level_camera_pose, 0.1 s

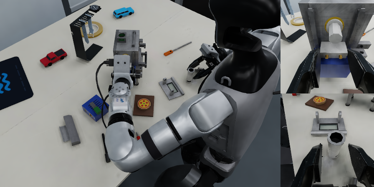R 199 665 617, -81 48 -32, -37 0 93, 42. L -51 587 567, 4 28 96, 100 -1 -4, 40. Camera 711, 0 79 61, 100 0 0
R550666404419548468463500593042 L487647392504528596600499496040

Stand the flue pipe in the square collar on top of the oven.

R548668403419549468463500593042 L487647392504528596600499496000
